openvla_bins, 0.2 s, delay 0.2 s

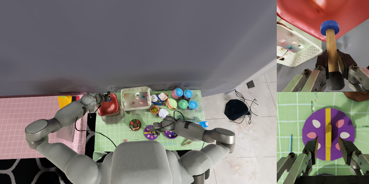R 120 336 1404, -28 39 88, -9 -92 37, 40. L -242 31 1376, 31 -13 94, -84 -50 21, 17. Camera 1486, -1 -36 -93

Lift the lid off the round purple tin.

129 126 125 128 128 128 101 128 128 128 128 128 128 0
